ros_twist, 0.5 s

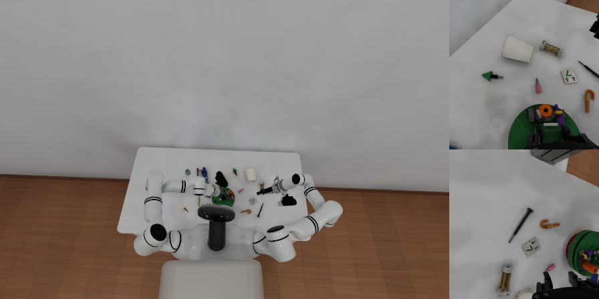R 328 -248 152, 10 44 -89, -26 88 40, 33. L 332 -36 119, 23 -39 -89, -87 -50 -1, 35. Camera -149 -22 1473, 50 0 -86, 1 -100 1

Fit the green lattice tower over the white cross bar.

right_twist: {linear: {x: 0.000, y: 0.000, z: 0.000}, angular: {x: 0.00, y: 0.00, z: 0.00}}
right_gripper: {position: 0.034}
left_twist: {linear: {x: -0.001, y: -0.002, z: 0.000}, angular: {x: 0.00, y: 0.00, z: 0.00}}
left_gripper: {position: 0.045}
